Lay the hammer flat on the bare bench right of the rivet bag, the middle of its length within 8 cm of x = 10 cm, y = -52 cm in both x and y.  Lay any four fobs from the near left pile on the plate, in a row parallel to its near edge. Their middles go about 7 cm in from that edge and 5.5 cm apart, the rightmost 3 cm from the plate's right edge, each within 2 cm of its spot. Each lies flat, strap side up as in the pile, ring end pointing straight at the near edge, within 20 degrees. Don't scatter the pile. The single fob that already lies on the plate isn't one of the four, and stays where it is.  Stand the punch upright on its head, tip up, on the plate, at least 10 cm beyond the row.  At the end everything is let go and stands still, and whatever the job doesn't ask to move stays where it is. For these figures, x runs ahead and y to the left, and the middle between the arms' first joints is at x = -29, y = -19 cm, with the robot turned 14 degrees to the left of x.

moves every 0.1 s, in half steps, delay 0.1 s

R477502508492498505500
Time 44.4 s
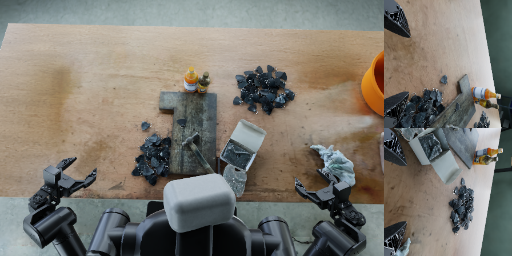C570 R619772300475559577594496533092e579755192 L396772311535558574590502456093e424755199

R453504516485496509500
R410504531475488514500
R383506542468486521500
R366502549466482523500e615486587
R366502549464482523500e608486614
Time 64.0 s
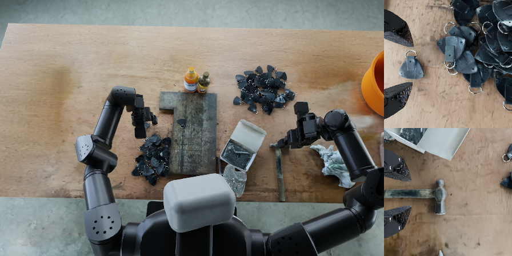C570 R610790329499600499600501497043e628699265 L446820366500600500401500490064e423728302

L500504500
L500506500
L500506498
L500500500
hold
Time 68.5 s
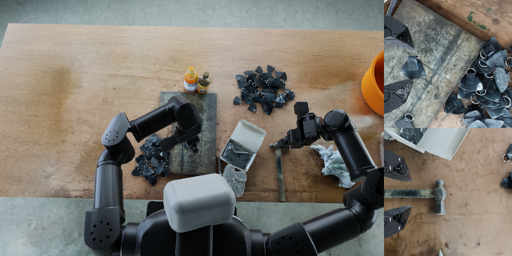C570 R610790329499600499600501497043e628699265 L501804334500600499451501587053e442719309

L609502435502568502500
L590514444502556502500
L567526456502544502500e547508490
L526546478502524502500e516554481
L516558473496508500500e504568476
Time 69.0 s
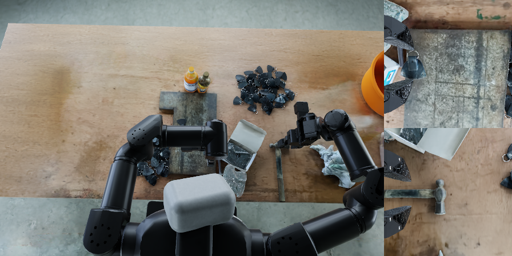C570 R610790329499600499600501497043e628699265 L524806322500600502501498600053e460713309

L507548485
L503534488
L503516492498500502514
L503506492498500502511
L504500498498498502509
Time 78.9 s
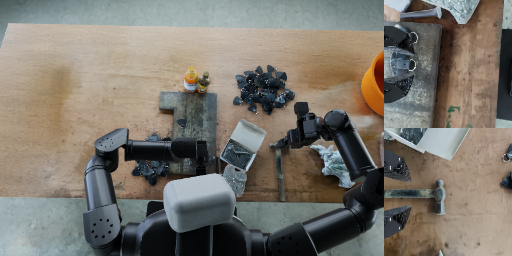C570 R610790329499600499600501497043e628699265 L512815314500600500400500497034e427727303

L478442506502512500500
L455444510502526500500
L411466515502546500500
L383482518502562498500
L361494519502566502500e418458475
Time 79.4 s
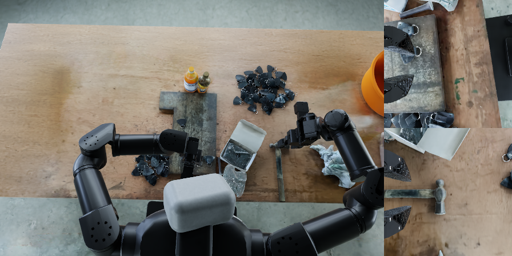C570 R610790329499600499600501497043e628699265 L503804314501600500402501518034e420720304

L359494522502566502500e429466472
L363496521500566500500
L363494523502568502500
L363496521502568502500
L367498517502568500500
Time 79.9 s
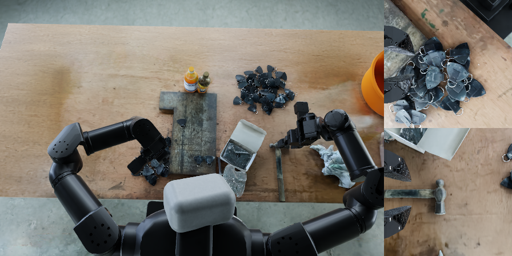C570 R610790329499600499600501497043e628699265 L468805317501600500432501574034e402711297

L371498513500568500500
L360498509500576500500e407424417
L362512507500572504500e415424421
L371526495496570504500e427440422
L404538478492554505500e449468442
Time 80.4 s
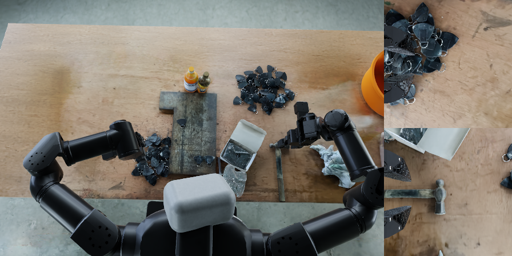C570 R610790329499600499600501497043e628699265 L446807324502600503467498594034e390705287

L435546467490536505500e473492466
L469534468492514505500
L493512489
hold
hold
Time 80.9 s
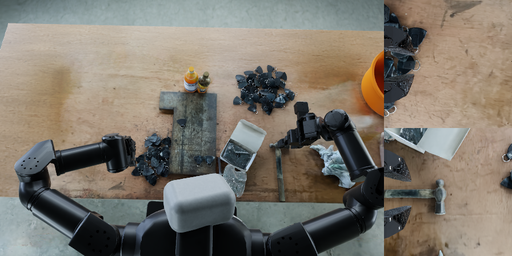C570 R610790329499600499600501497043e628699265 L434813321501600500490500599034e384702281

hold
L500508502500508500500
L502516504500516500500
L500522498500512500500
L498522498500508500500
L498522498
L498522496
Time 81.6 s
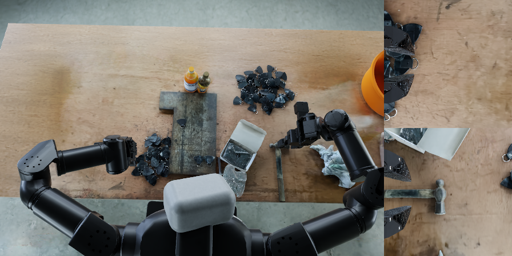C570 R610790329499600499600501497043e628699265 L434817322501600500499500600034e385703281

L500514498498500500494
L500504498498500500494
L500500500500500500488
L500500498500500500488
L502500498500500500488
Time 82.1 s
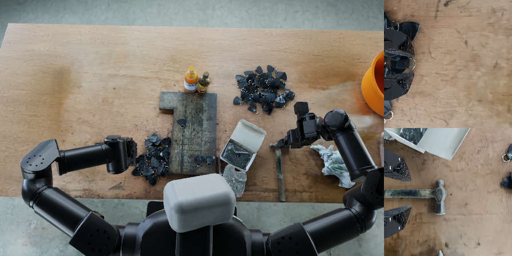C570 R610790329499600499600501497043e628699265 L434819322501600500499500600026e385703282

L502500496500500500488
L502500496500500500489
L502500496500500500494
L500500498500500500494
L491500509498500500494
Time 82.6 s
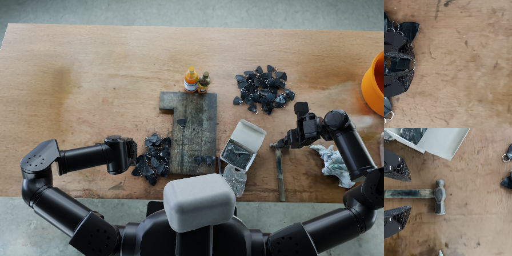C570 R610790329499600499600501497043e628699265 L434819322500600500499500600021e385703282

L482500520500500500504
L472500528
L468498529
L472482526
L480468522
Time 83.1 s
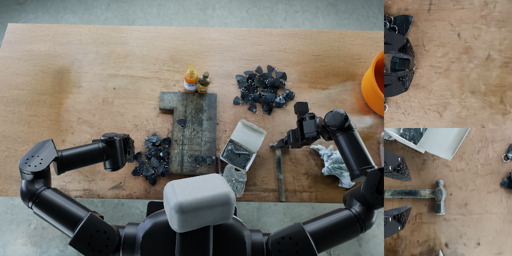C570 R610790329499600499600501497043e628699265 L430819326501600499499501600021e384702281

L489460515
L497460506
L498476504
L500492504
hold
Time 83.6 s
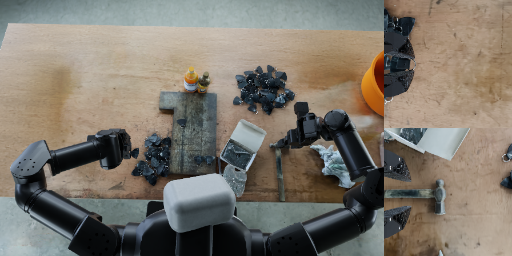C570 R610790329499600499600501497043e628699265 L428812328501600500499500600021e383699279

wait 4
L506478500
L512456499
L544458494500474498500
L572470492500450498500
L600482492502444500500
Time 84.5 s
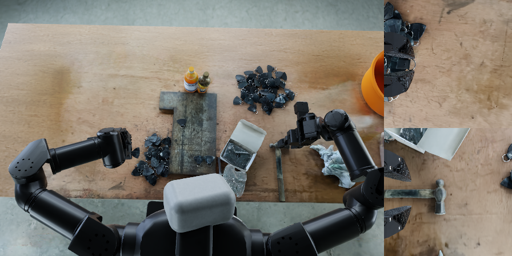C570 R610790329499600499600501497043e628699265 L433806325500600499484501599021e384699281

L610488495504438498500
L617490488502432498500
L629490483500422496500e562538551
L643488476498412498500e560524547
L647488476496398502500e556526542
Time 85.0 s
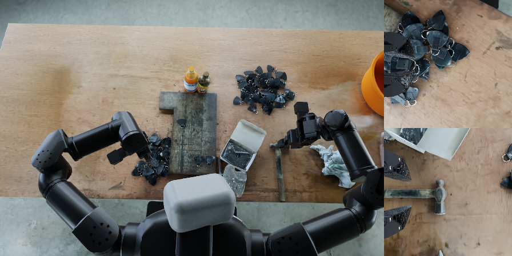C570 R610790329499600499600501497043e628699265 L454805323503600502447500585021e395710291

L638492473493390507500e555538532
L626498468489390511500e554552524
L613508459487402511500e555564516
L613510455490416505500e559570509
L600514466494438498500
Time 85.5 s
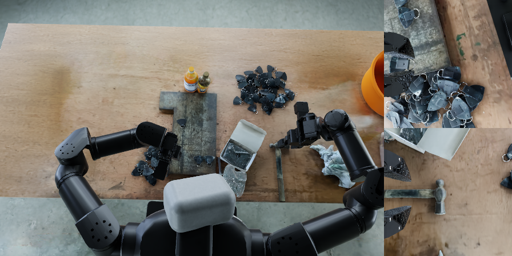C570 R610790329499600499600501497043e628699265 L484804319500600502403499524021e405719296

L582518473498454496500
L545538488500474500500
L523552488
L502548498
L500534498
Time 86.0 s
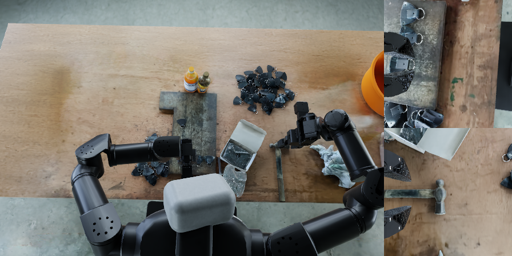C570 R610790329499600499600501497043e628699265 L498811315500600501400500496021e415730297

L502516500500500500514
L500508500500500500514
L500502502500500498512
L500502502500500500505
hold
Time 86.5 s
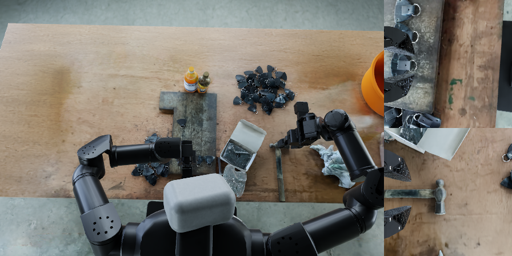C570 R610790329499600499600501497043e628699265 L498815315501600501400501497033e415731296

hold
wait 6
L500478500
L500454500
L492444501500514498500
L482450499500528498500
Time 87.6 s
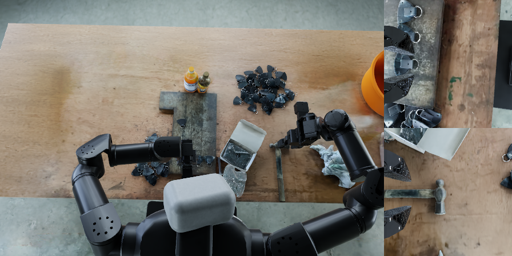C570 R610790329499600499600501497043e628699265 L498810314500600500400500498034e415729297

L470466500502548498508
L468480499502566498508
L458492497500570502511
L456494498502570502507
L456496498502570500510
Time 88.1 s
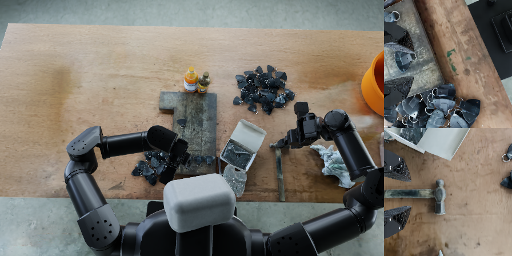C570 R610790329499600499600501497043e628699265 L490804312501600500413501549043e411720300

L455496496500570500507e502490504
L455496496500570502510e504500504
L463494495500570500507
L463494493500572498509
L465494491500572498507
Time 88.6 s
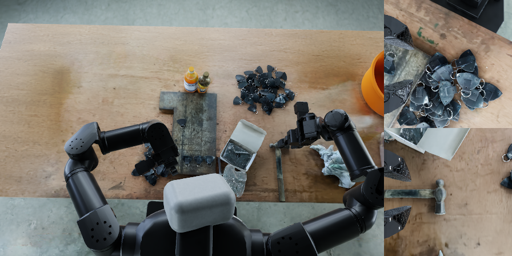C570 R610790329499600499600501497043e628699265 L477804311499600500461500592055e412717301

L469494487498572498500e470440504
L457490489498582500500e461384509
L444492482496594504500e456354504
L432490475495608506500e455340496
L419492465491616509500e459342485
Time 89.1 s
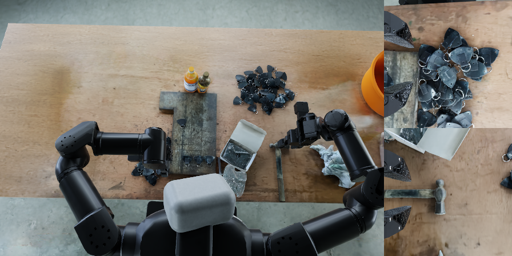C570 R610790329499600499600501497043e628699265 L474805311502600501500499600061e408709302

L408494455489618513500e464354477
L398498454491612517500e476370474
L400502460493600517500e492388477
L420506474493578513500
L445506488495568506500
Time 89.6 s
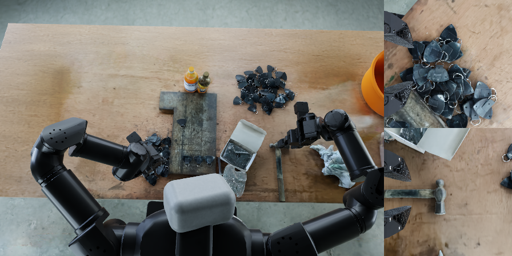C570 R610790329499600499600501497043e628699265 L459804306497600497580504559061e404679299

L458520497498546504500e547452514
L464534497498528504500e562466527
L474538498500516506500
L488538499
L498524496e532506517
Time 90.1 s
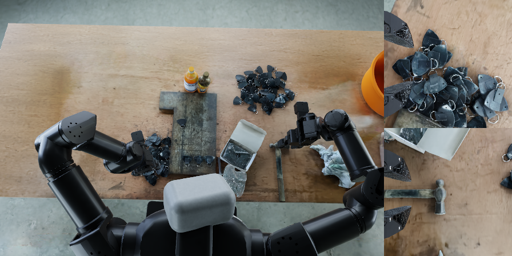C570 R610790329499600499600501497043e628699265 L452810305494600498595507531061e412671301

L500508498e525494510
hold
hold
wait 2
L498510498
L496520494
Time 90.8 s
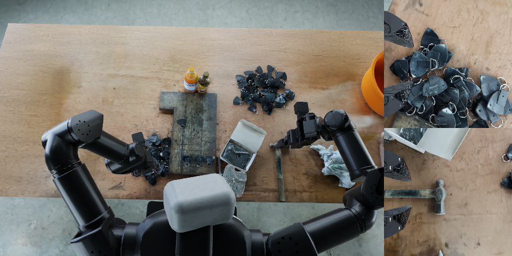C570 R610790329499600499600501497043e628699265 L451813305493600498595507531061e417672304

L494524495e542502517
L496522496e554494520
L494512502500502502495
L496504500500502500495
L498502500500500500490
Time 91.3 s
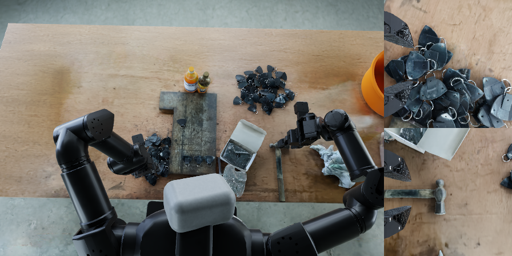C570 R610790329499600499600501497043e628699265 L451817304493600498595507531061e423672306

L500502498498500500490
L500500500500500500490
L500500500500500500490
L502500498500500500495
L502500498500500500495
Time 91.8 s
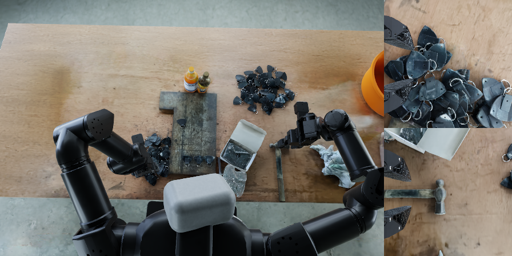C570 R610790329499600499600501497043e628699265 L450817304493600498595507531053e423672306

L502482498500500500495
L502464498498500500505
L500458502e521450486
L498462506e525450488
L496478504
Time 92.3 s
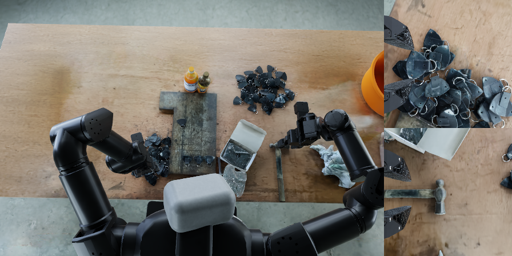C570 R610790329499600499600501497043e628699265 L451811304494600496595507531053e424666305

L498492502
hold
hold
hold
L504484506502496500500
L511468509502494500500
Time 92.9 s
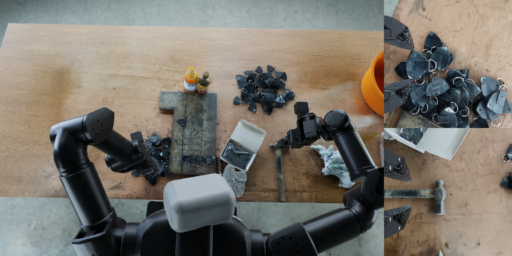C570 R610790329499600499600501497043e628699265 L451809304493600497595507531053e425663304

L517472513502470498500
L521484514504446498500
L525492514504436498500
L533494511504438496500
L536496517504438496500
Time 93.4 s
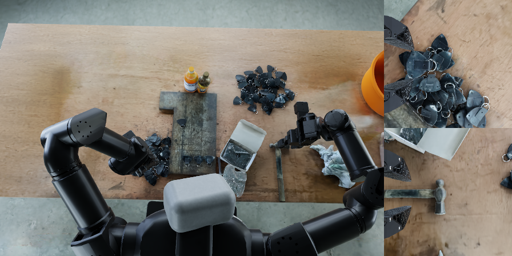C570 R610790329499600499600501497043e628699265 L454805307494600497575506566053e420663302

L536496519504436496500
L536496525506436496500
L538496523504436496500
L536498523504436496500
L536498527506436496500
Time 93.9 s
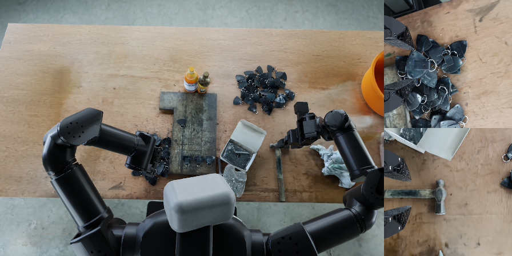C570 R610790329499600499600501497043e628699265 L461804310498600497525503597053e416672303

L534498525504436496500
L534498527504434498500
L530500528504434500500
L530500526502436500500
L528502526502434498500e494530504
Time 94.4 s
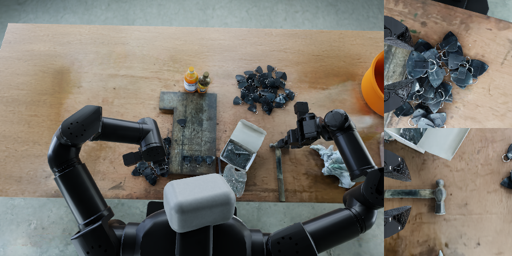C570 R610790329499600499600501497043e628699265 L469804314500600499466501594053e416679306

L526502528502434500500e490534501
L526504524500434498500
L528502524500434498500
L524504522500434500500
L524504520502434500500
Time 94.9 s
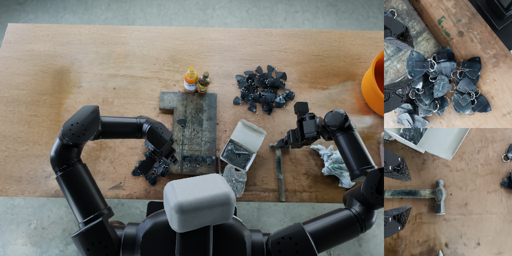C570 R610790329499600499600501497043e628699265 L476804320501600500418500558053e414686306

L524506518500436500500e479540494
L523508510500436500500e479546494
L523514510500446498500
L523518506498458498500
L515538507500476498500
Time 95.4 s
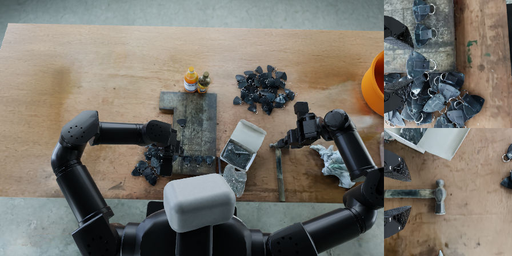C570 R610790329499600499600501497043e628699265 L481806324500600501401500510053e412693305

L508556503500494498500
L500550498
L496536500
L500516502500500500514e500518498
L500506500500500502508e498514498
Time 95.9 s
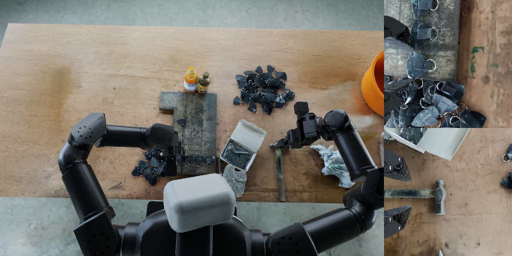C570 R610790329499600499600501497043e628699265 L483816325501600500400501501054e415700306

L502500502500498500505
L500500504
L498500504
hold
hold
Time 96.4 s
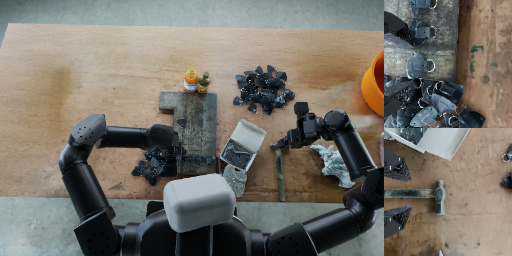C570 R610790329499600499600501497043e627699265 L483816325500600500400500500061e414701306

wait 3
R479502494498498500500 L500480500
R459502485496498498500 L500458500
R419504470492496499495 L490430499
R391504463488496501495 L476416498
R374504456486494501492 L437428495
R376504456486492501494 L407446490e406484435
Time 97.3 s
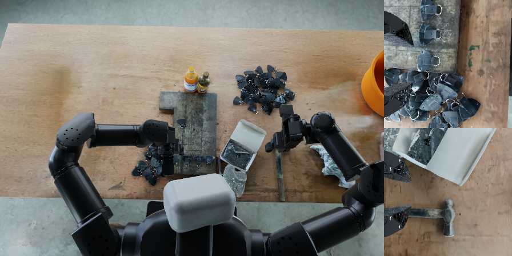C570 R593790324500600493600500498039e626700267 L479803325501600500400501500061e407695302

R372504454486492501492 L384462483e399498420
R374504456486494499494 L388464483
R374506452486492499491 L401466488
R376506452486492501494 L413472489
R380510454486494501491 L439482489
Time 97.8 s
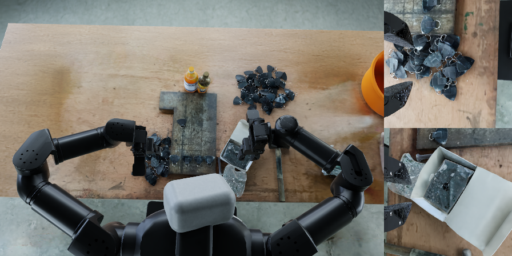C570 R565791315500599483600500501030e621703276 L455794322501600500400501500061e387692286

R384512455486494501494 L457488493
R411538467490494501494 L479494494
R438562481494496498500e451522540 L492498497e493508491
R473582494e460524527
R492586503
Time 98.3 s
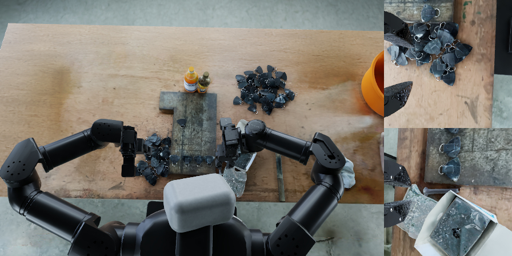C570 R539800307500597474600501505021e608709288 L446791321500600501400500500061e382692278

R504568504
R500550498
R500526500
R500510496
hold
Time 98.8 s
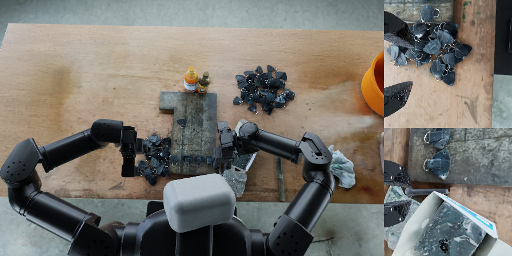C570 R539812308501596474600500505021e603714291 L446791320500600501400500500061e382693278

hold
R496512500500498500500
R494522500500496500500
R496524498
R500524498
R502524498
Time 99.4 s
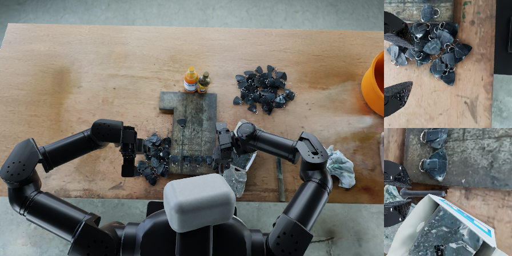C570 R538815309501597474600500506021e601715291 L446791320500600500400500500061e382693278

R502524498
R502514498498500500480
R500506498498498500480
R500502498500500500487
R500502498500500500489
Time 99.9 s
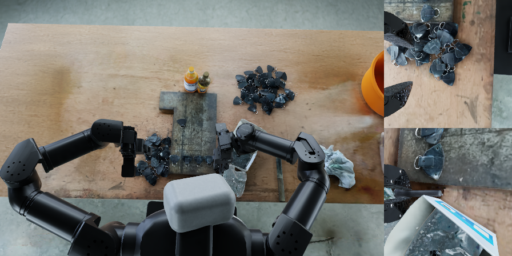C570 R538819309501596473600501507012e600717292 L446791320500600500400500500061e382693278

R500502498500500500489
R500502498500500500489
R500474494
R497446488
R495434492
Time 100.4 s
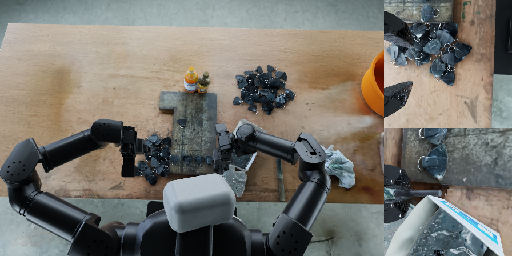C570 R538818307502596473600500507012e601716291 L446791320500600500400500500061e382693278

R494440498
R496466500
R496486504
R500494504
R500494504
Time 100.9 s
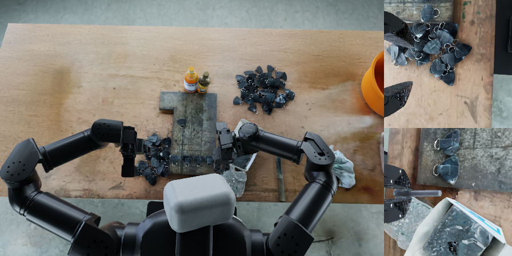C570 R537807306501596473600500507012e604712290 L446791320500600500400500500061e382693278

R500496504
R498496502
R498496502
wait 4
R488480505
R477460510
R462448529506498502490
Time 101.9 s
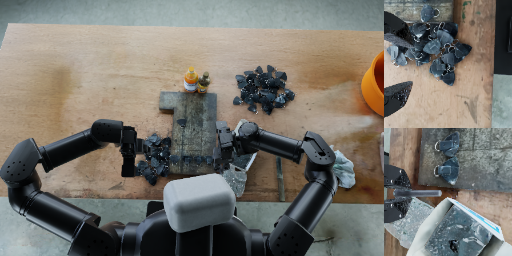C570 R536804306502596473600500506012e604711291 L446791320500600500400500500061e382693278

R457448540512500501490
R460462551536502501490
R466480555556502501490
R470492551562500503490
R472498552560500501490e507506493
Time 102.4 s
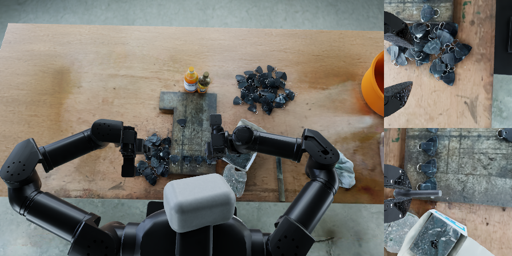C570 R528795320501600504600498503012e604707292 L446791320500600500400500500061e382693278

R474506550558500501490e496518498
R474508552560498499490
R474510548560500499490
R474516546558500499490
R476518546558500499490
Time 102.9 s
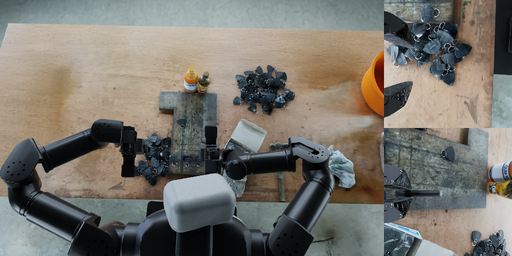C570 R522793339502580560600498500012e601715291 L446791320500600500400500500061e382693278

R478518550558502499490
R480522548558504499490
R480524548558504499490e447602466
R485532533548502498490e454598456
R492536525536504499490
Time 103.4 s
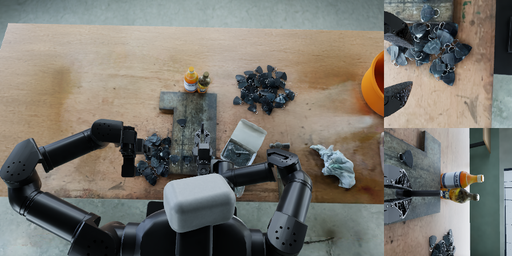C570 R516794354503537593600500497012e590734288 L446791320500600500400500500061e382693278

R492550519520502498490
R491566513e470558456
R496562504e484550453
R502554496
R498528496
